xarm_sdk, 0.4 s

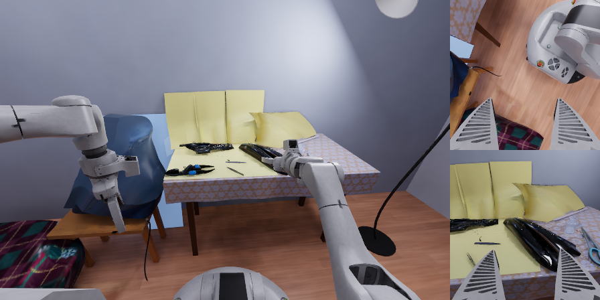R 517 -222 126, 91 3 -42, 2 -100 -3, 119. L 202 377 94, 0 -1 -100, -87 -49 0, 119. Base. Camera -241 24 571, 89 0 -46, 0 -100 0
right.set_servo_cartesian([516.7, -222.0, 126.1, -176.2, -65.1, -2.4])
right.set_gripper_position(840)
left.set_servo_cartesian([202.2, 377.2, 94.0, 180.0, -0.4, -60.7])
left.set_gripper_position(843)
base.move(0.0, 0.0, 0.0)

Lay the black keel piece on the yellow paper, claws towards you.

left.set_servo_cartesian([202.2, 377.3, 94.1, 180.0, -0.4, -60.6])
base.move(19.8, -4.1, -0.8)
